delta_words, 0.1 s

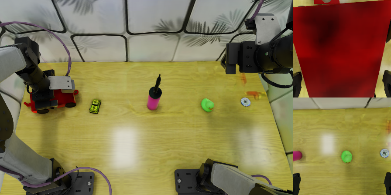R 265 388 277, -2 89 46, 100 0 4, 90. L -315 656 287, 0 100 -2, 27 -2 -96, 90. Camera 700, 5 91 40, 100 -5 0

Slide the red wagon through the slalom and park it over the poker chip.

L down 9 away 2 tipaway 0
